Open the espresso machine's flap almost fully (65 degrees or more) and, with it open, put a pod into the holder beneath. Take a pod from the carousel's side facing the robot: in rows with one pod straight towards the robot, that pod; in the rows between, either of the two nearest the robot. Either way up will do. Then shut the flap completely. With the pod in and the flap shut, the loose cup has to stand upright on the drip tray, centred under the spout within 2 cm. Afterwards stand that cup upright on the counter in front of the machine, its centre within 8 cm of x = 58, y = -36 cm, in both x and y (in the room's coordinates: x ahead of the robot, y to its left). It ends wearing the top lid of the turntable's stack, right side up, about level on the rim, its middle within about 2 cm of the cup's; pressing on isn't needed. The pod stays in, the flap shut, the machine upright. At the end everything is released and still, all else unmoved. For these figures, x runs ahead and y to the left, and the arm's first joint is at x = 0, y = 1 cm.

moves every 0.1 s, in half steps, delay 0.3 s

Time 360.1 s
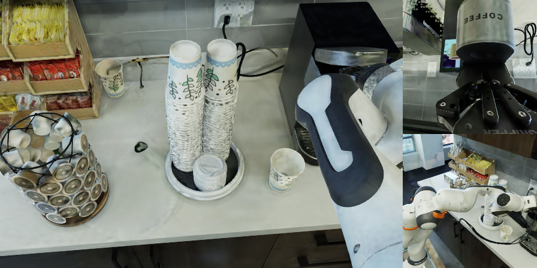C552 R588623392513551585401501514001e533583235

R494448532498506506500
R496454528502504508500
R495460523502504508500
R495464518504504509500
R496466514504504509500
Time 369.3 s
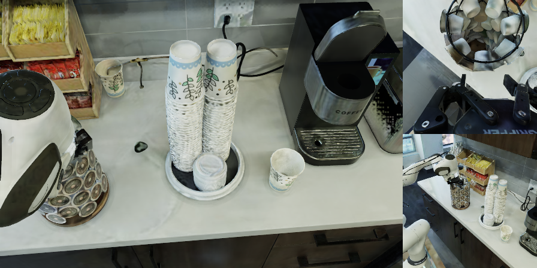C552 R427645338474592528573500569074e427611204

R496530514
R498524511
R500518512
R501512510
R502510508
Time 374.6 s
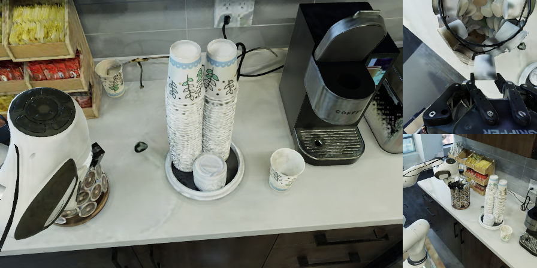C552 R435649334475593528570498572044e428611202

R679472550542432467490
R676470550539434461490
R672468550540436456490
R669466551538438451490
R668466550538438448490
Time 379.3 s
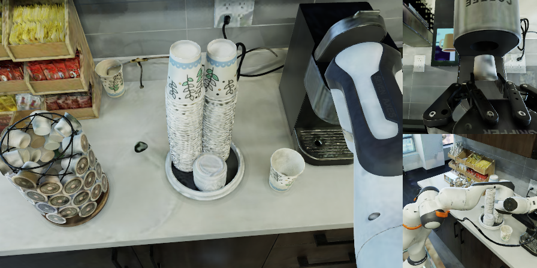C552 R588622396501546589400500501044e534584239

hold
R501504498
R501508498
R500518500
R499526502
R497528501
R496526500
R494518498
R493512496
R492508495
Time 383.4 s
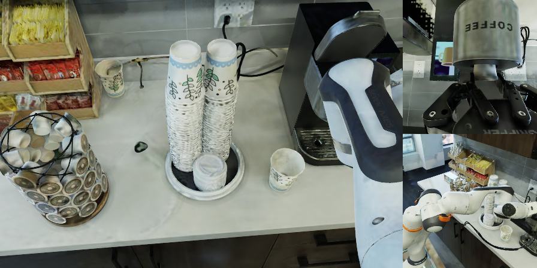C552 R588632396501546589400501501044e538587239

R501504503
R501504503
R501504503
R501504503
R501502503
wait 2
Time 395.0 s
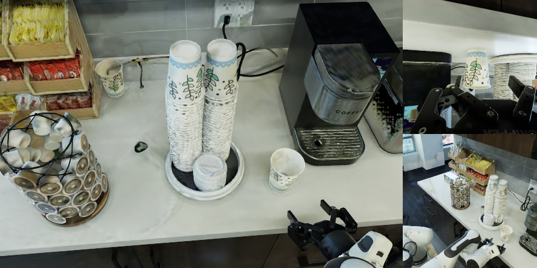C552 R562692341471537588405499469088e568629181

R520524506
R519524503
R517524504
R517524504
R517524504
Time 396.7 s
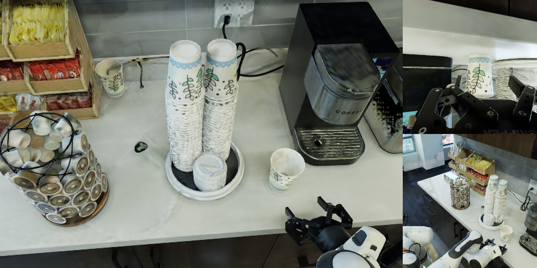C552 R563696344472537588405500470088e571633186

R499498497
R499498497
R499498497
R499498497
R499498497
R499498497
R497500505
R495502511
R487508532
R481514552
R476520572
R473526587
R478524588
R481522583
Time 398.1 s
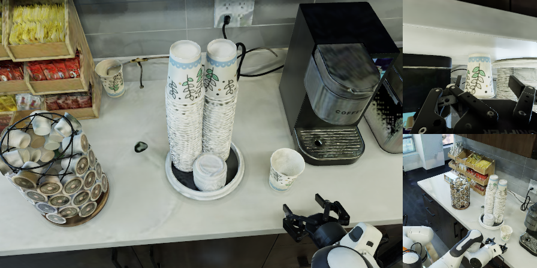C552 R562696347472538588405500470088e572633189

R487516572
R490514565
R492512557
R493512552
R495512544
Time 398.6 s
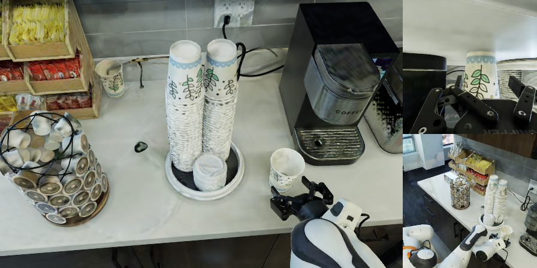C552 R556698361472538588405500469088e576635204

R497512538
R499512528
R500512522
R503512514
R504512509
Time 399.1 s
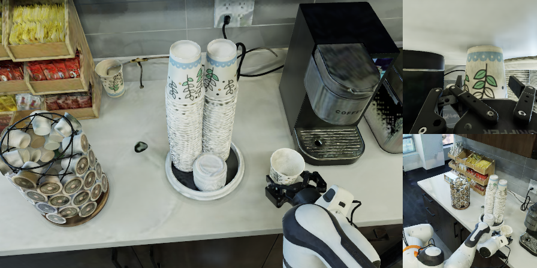C552 R554698369471538588405500469088e577636212

R503512507
R503512507
R501510506
R500510507
R500508507
R501506506
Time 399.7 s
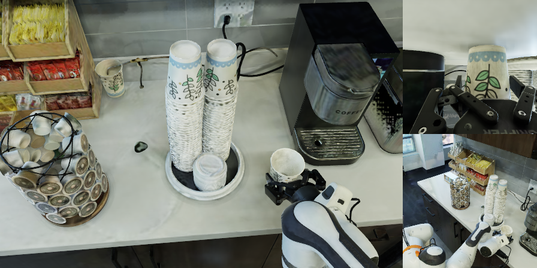C552 R554698371472538588405500469088e577637214

R501506506
R501506506
R500506504
R500506504
R500506504
R501506503
R501506503
R501506503
R501506503
R502506504
R501504503
R501504503
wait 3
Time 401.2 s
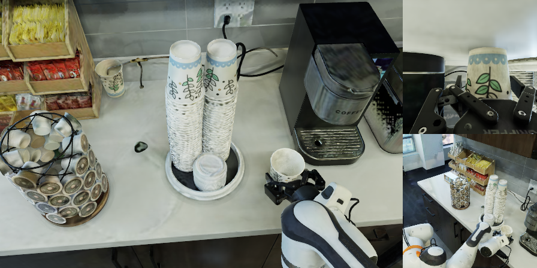C552 R554699371472538588405500470088e577638214

R502500501500500500460
R502500501500500500460
R500500500500500500460
R500500500500500500460
R500502500500500500460
R500502500500500500460
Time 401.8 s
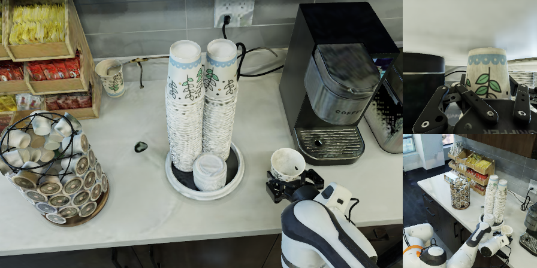C552 R555699371472538588405500470075e577638215

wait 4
R500494500
R500486500
R500464500
R500440500
R513416506
R528402508
R566424523496502500490
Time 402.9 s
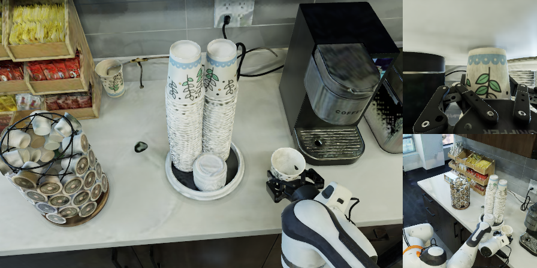C552 R555698372472537589405499470074e577637215

R595450537493502500490
R617476551493502500490
R626488563493502500490
R612498578493502500490
R597500590493500500490
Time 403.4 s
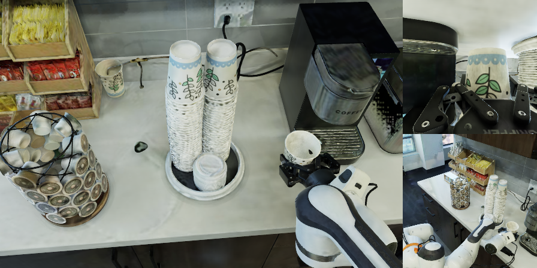C552 R564685377474535590404500472074e576632216

R570498599494500498490
R552498601
R531504581
R520510558
R513512532
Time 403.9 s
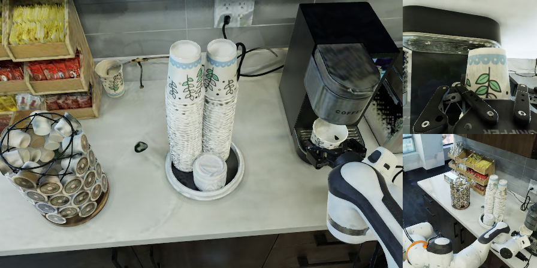C552 R583686390477536590403500475074e575633227

R513510513
R510504504
R507500500
R506500499
R506500499
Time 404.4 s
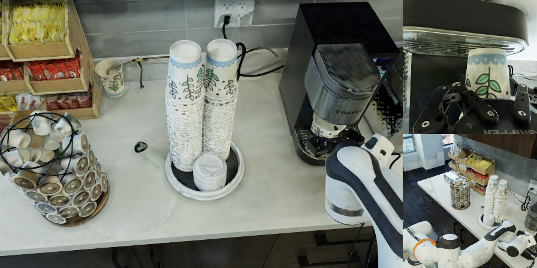C552 R586689399477537590403500476074e573635237

R506500499
R506500499
R504500498
hold
hold
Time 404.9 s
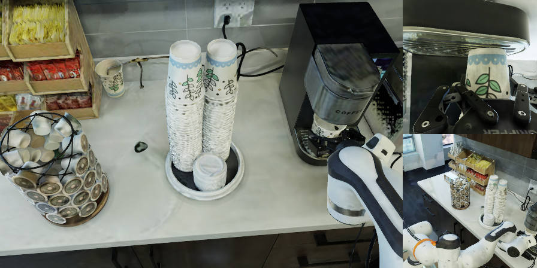C552 R586689400476537590403500475074e573636237

hold
R499500497500498500514
R499500497500498500514
R499500497499500502514
R498498499499500502507
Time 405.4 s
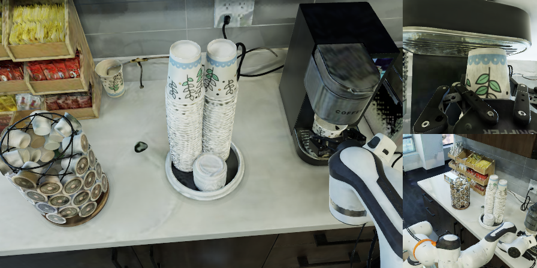C552 R587689400476537590403500474074e573636237

R494490501
R493486503
R493486503
R493486503
R493486503
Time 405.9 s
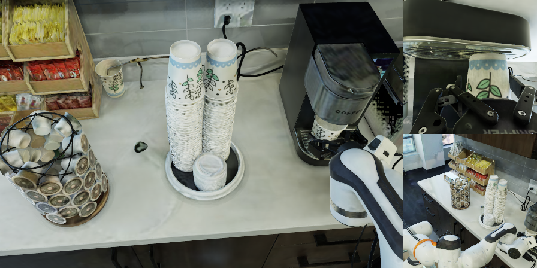C552 R588691399476538589403499474088e573637237

R493486503
R494486501
R496488502
R497492501
R498496499
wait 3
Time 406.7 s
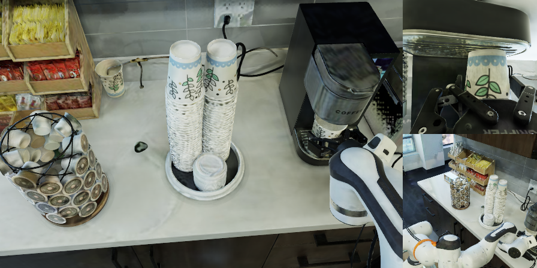C552 R587689400475537589403499474088e573636237

hold
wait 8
R499502497500500500460
R499502497500500500460
R499502497500500500460
R499502497500500500460
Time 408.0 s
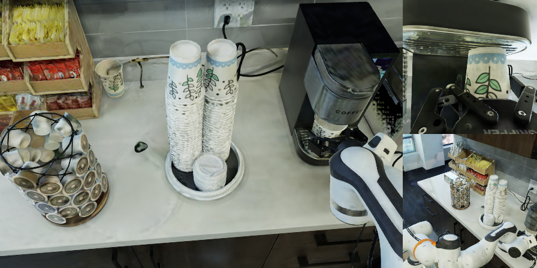C552 R587689400475537589403499474087e573636237

R499504497500500500460
R499504497500500500460
hold
hold
hold
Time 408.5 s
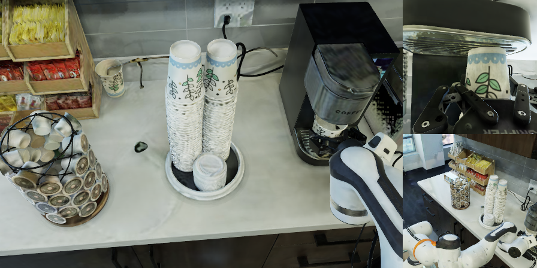C552 R587688400475537589403499474075e573636236

hold
R499498497
R499494497
R499482490
R500468481
R503468447
R504472415
R505480387
R505488373
R501490368
R497488370
R494496383503498495490
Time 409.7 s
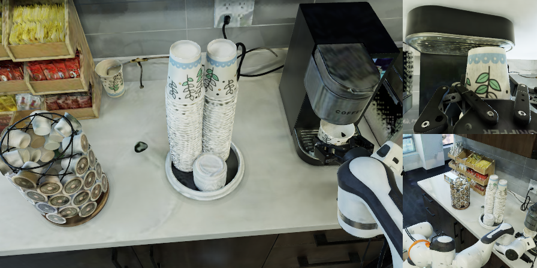C552 R589686389475538589403498474075e574633227

R494506394504496493490
R491526428504496493490
R491542459506496494490
R491544487506496494490
R494540506509498494490
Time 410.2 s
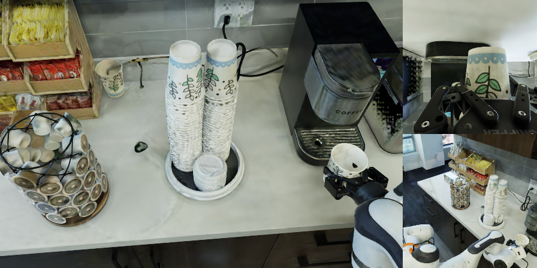C552 R590689366476539589403496475075e575631207

R500526514510498495490
R504516519512500496490
R509506520510500495490
R509502520510502495490
R510502518510502495490
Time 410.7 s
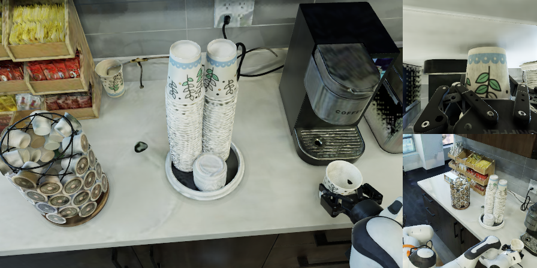C552 R588698360474541587404496473075e575633202

R510502518510502495490
R510502518510502495490
R510502518509502496490
R510502518509502496490
R510502518509502496490
R510502518509502496490
R510502518509502496490
R510502518509502496490
R510502518509502496490
R510502518509502496490
R510502518509502496490
R510502518509502496490
R510502518509502496514
R510502518509502496514
R510502518509502496514
R510500518510502495507
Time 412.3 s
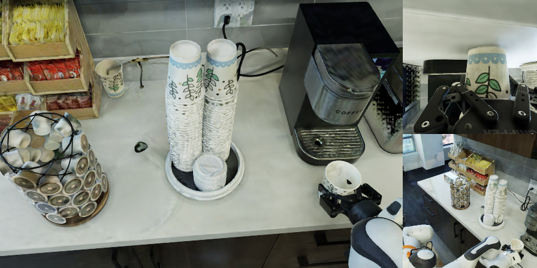C552 R588699360474540588404496473075e576635202

R510496518508502495500
R509494515507500497500
R511492512
R511492509
R511492509
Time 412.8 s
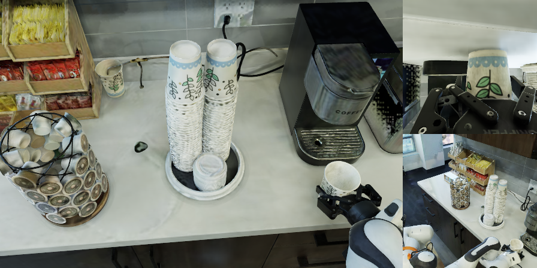C552 R588700361475539589404498474088e576637202

R508492510
R506492509
R507492504
R508492503
R510492492
R512492481
R513492468
R512492455
R509488442
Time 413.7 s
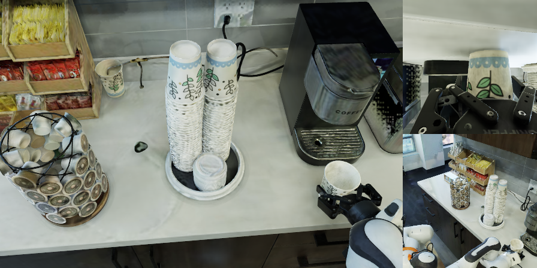C552 R589700361475538589404498474088e576638202

R503486431
R499476412
R494468397501496498500
R439448421487496494500
R386436449470496491500
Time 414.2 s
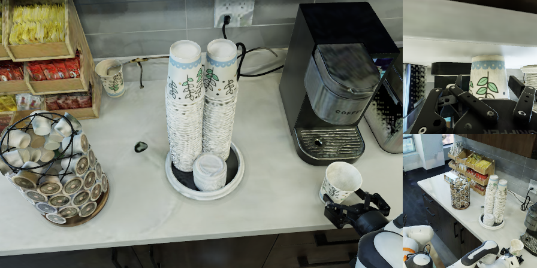C552 R592701354477539589403499475088e575637196

R333432487452496486500
R308438508438498482500
R302452517428502478500
R309466514423506475500
R324478509421510471500
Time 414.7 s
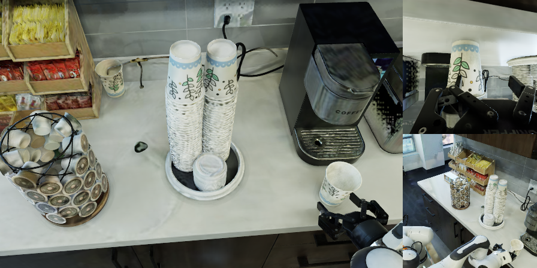C552 R579689346474543587404499472088e568625188

R336488505421510468500
R342500502419512467500
R350508502418514469500
R358508511423516472500
R362502524428514476500
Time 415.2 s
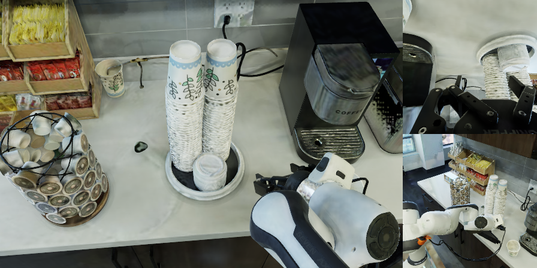C552 R539672354476570568405497468088e543587207

R400518538446514480500
R433534550462512485500
R474550548476510489500
R490558541483510494500
R494550532487508499500
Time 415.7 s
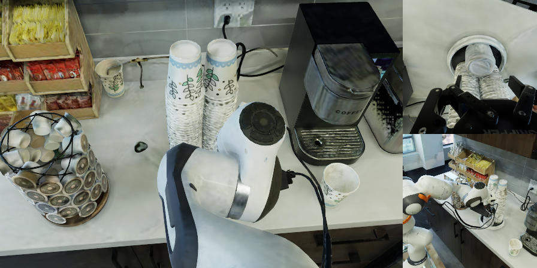C552 R509669358488592537404499470088e510573222

R492540523490504501500
R491526514492502502500
R491518506493502503500
R491514504495500504500
R490512501495500504500
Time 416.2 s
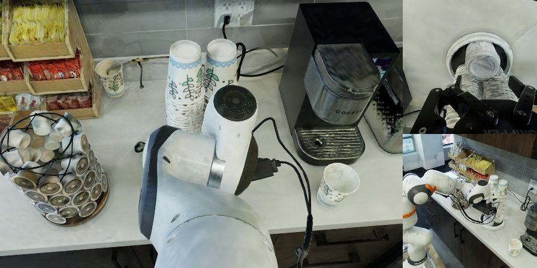C552 R507676364494595531403502474088e500574233

R491512499495500504500
R491512499495502504500
R491514499495502504500
R491514499495502504500
R491514499495502504500
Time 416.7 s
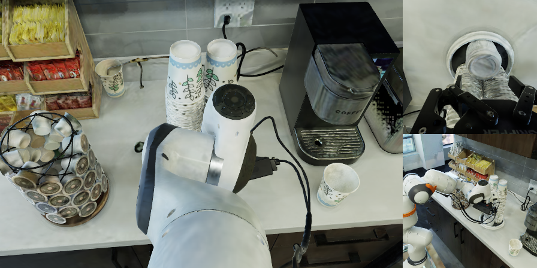C552 R507676365494595531403502474088e499574235

R491514499495502504500
R491514499495502504500
R491512499
R496508500
R496504502
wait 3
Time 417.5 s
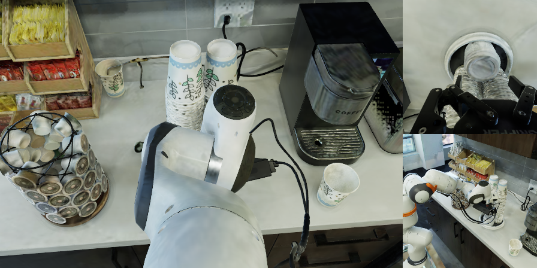C552 R507677365493595529403500475088e498574236

hold
hold
hold
hold
hold
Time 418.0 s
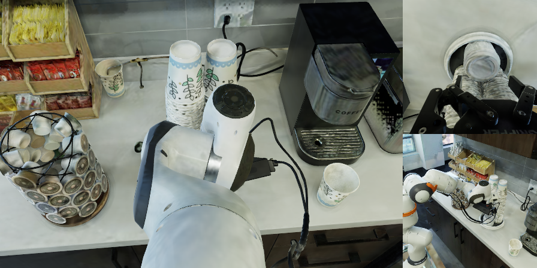C552 R506678365492595529403500475088e497574236

hold
R502504501
R501508503
R498522506
R495534511
R496544517
R498550522
R502546523
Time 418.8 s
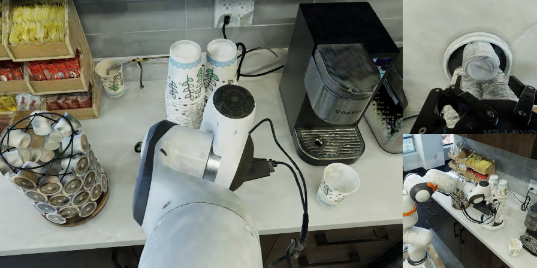C552 R505679365491596528403499475088e497575237

R504542519
R505532518
R506524516
R508518514
R506514513
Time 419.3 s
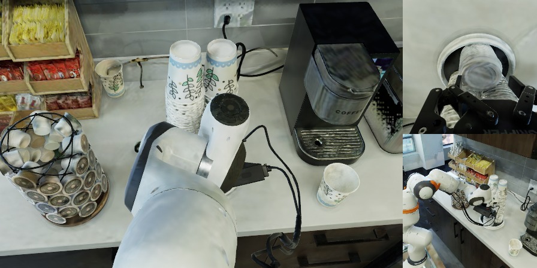C552 R504687366491596527403498475088e492577243

R507508511
R505504510
R506500509
R506498509
R505498508
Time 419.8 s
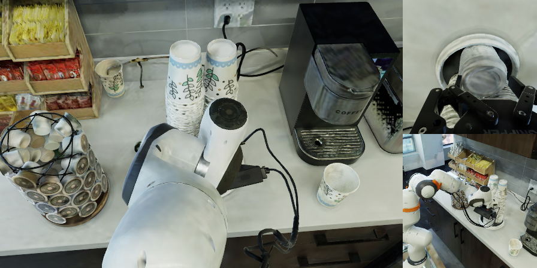C552 R504691367491596526403498475088e490578246

R505498508
R505498508
R505498508
R505498508
R504498505
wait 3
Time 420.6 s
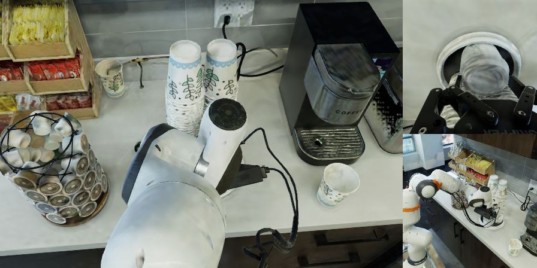C552 R504691369492596528403499475088e489578246

hold
R500500496500500500460
R500502496500500500460
R500502496500500500460
R500502496500500500460
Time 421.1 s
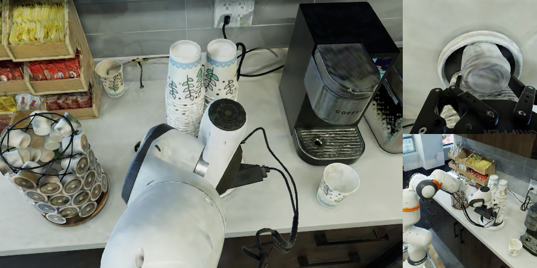C552 R505691369492596529403500475087e489578246

R500502496500500500460
R500502496500500500460
R499502494
R499502494
R499502494
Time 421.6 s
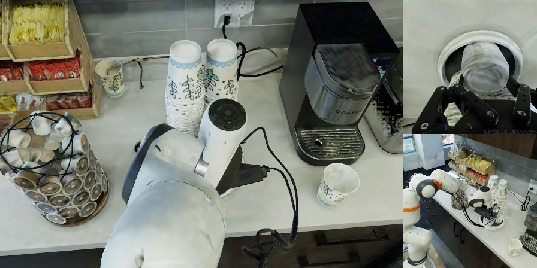C552 R505691369493595529403500475079e490578246

R499502494
R499498494
R500494493
R501478491
R500464488
R508438465
R514414440
R549392430498514503490
R579378424496526507490
R617386435497536508490
R649400445497544508490
R670428456497546505490
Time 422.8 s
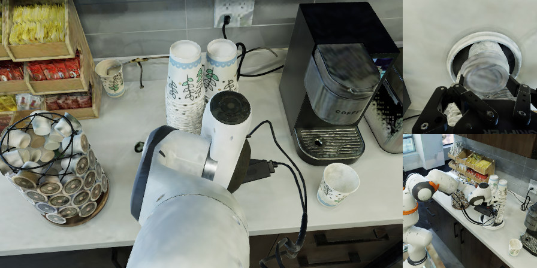C552 R510680366496595530403504477079e496575239

R681448465493546503490
R685470473493544500490
R687482481493544500490
R686502488493544500490
R684518494491542499490
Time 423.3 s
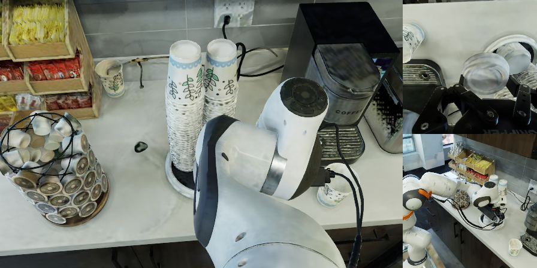C552 R539665359499595532400499500079e506573228

R669534498490536496490
R653544502490532496490
R623548507490526496490
R602546508490520496490
R572534510492514497490
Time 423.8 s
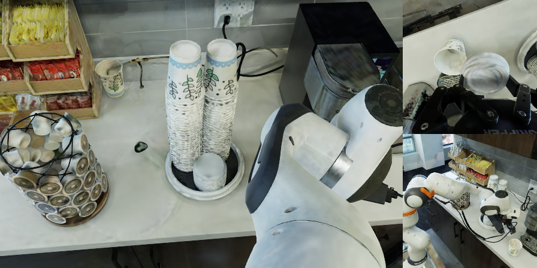C552 R572666354506595532404497526078e505575236

R549522512494510498490
R526508512496504500490
R511496512
R505490510
R502488508
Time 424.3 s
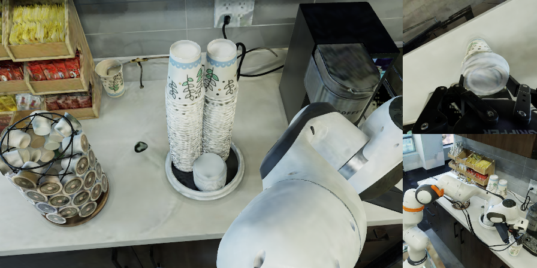C552 R588674354511595528407500538078e504580250

R501490506
R500492504
R500492504
R500492504
R500492504
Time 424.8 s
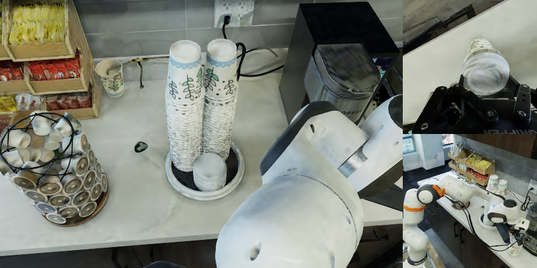C552 R589675354512595528408500538078e503581252

R500492504
R500492504
R500494504
R502496504
hold
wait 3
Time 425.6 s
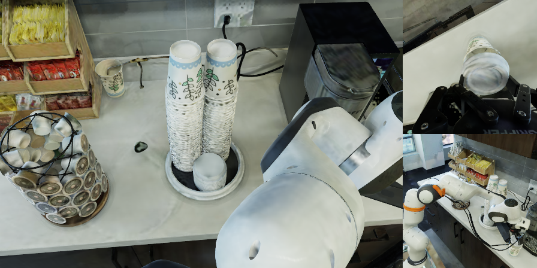C552 R589674355511596528407500538078e504581252

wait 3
R500502500
R500506500
R500512500
R500520500
R500526500
R502530501
R502528501
